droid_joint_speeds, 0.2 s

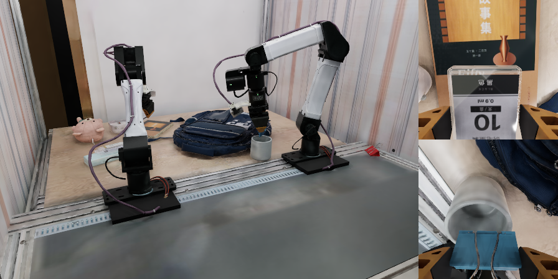R joints 64 78 58 -78 2 0, 89 -147 118, -2 -15 -99, 89 -45 5, 51. L joints -11 137 127 -68 9 32, 501 185 91, 18 -18 -97, -70 -71 0, 50. Camera -761 425 457, 85 -38 -36, -41 -91 0

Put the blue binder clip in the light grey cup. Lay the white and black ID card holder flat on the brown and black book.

[0.00, 0.00, 0.01, -0.01, 0.00, -0.01, 0.58, -0.01, 0.16, -0.20, 0.32, 0.00, 0.00, 0.58]
